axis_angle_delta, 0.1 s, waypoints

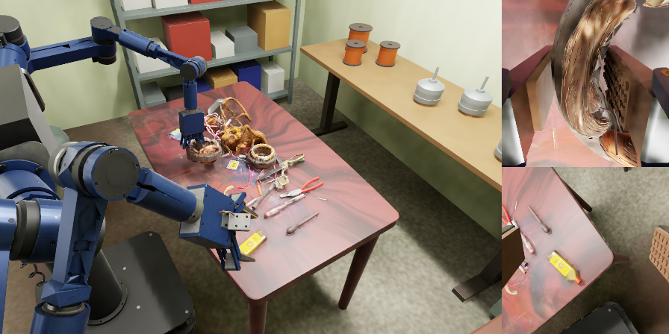R 324 -508 391, 59 1 -81, -53 -75 -40, 75. L 452 139 86, -13 -11 -99, 99 2 -13, 28. Camera 120 -840 918, 39 64 -66, 85 -52 0

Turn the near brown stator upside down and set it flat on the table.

right position: 0.0 0.0 0.0; rotation: -0.52 -0.51 -0.68 0.1
left position: 0.5 -0.9 2.4; rotation: -0.58 0.67 0.46 8.8; gripper: 0.1
